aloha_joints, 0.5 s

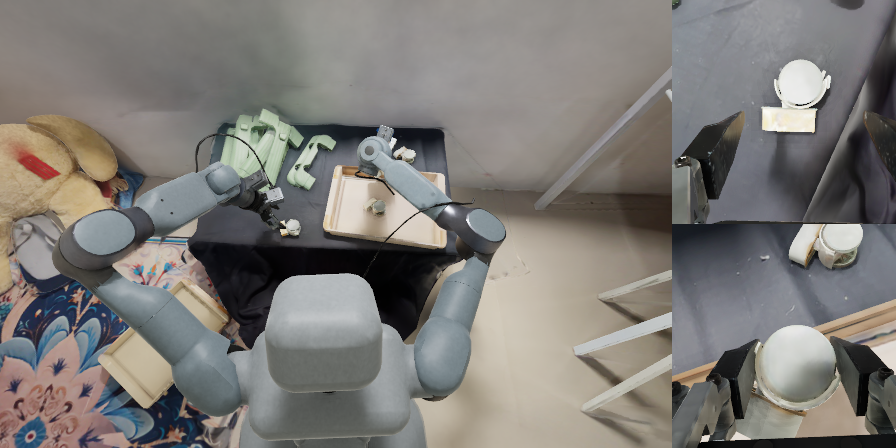R joints 20 61 -50 73 137 -20 80, 718 -212 484, 50 -25 -83, -44 -90 0, 48. L joints -73 -53 124 -97 -86 22 38, 509 149 486, 14 -40 -91, -95 -32 0, 77. Camera -84 -11 1525, 48 -2 -88, -4 -100 0
[-1.274, -0.933, 2.164, -1.687, -1.497, 0.377, 0.661, 0.76, 0.356, 1.057, -0.864, 1.267, 2.384, -0.341, 1.400, 0.47]

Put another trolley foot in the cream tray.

[-1.274, -0.933, 2.164, -1.687, -1.497, 0.377, 0.661, 0.75, 0.373, 0.827, -0.935, 1.602, 2.444, -0.281, 1.395, 0.32]
